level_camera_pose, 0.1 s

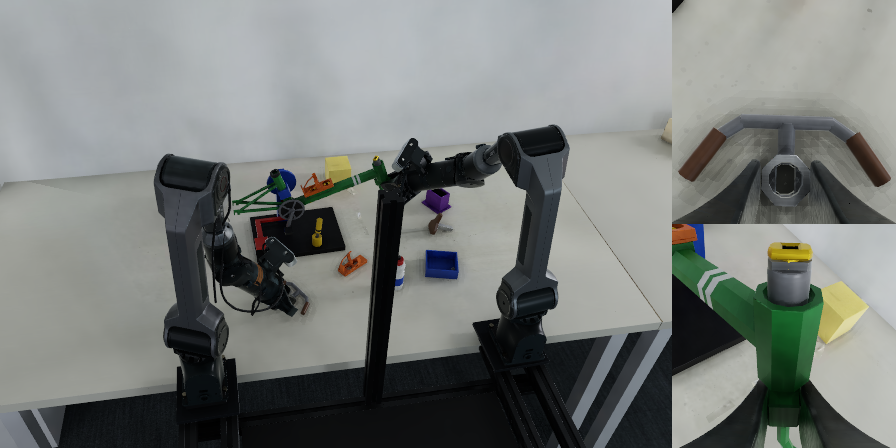R 136 864 1132, -67 54 51, 47 -22 86, 16. L -91 980 879, 44 82 37, 64 0 -77, 26. Camera 1000, 1 66 75, 100 -2 0
R534716533433554551547478586016 L477745470544582537564500423026

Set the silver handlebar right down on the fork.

R534716533433554551547478586000 L477742470544582537564500424000
